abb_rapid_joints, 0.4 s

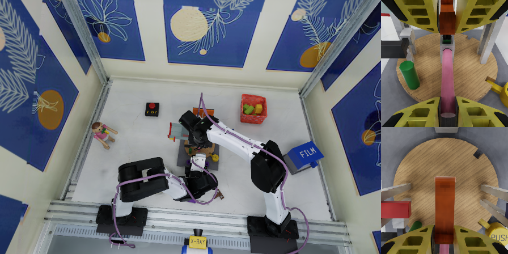R joints 50 120 100 -59 14 49, 325 8 88, 30 -2 -95, -3 -100 1, 15. L joints -70 110 40 25 -59 -42, 262 10 46, 93 -5 -36, -5 -100 2, 11. Camera -119 40 946, 52 2 -85, 7 -100 2
T_ROB_R: MoveAbsJ [49.7,120.0,100.0,-58.9,13.9,49.2], vmax, fine, tool0;
T_ROB_R: g_MoveTo 14.6;
T_ROB_L: MoveAbsJ [-70.3,110.3,40.0,25.4,-59.4,-41.6], vmax, fine, tool0;
T_ROB_L: g_MoveTo 11.3;

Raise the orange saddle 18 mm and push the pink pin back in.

T_ROB_R: g_MoveTo 5.2;
T_ROB_L: MoveAbsJ [-69.9,112.4,42.1,24.6,-61.0,-41.8], vmax, fine, tool0;
T_ROB_L: g_MoveTo 0.0;
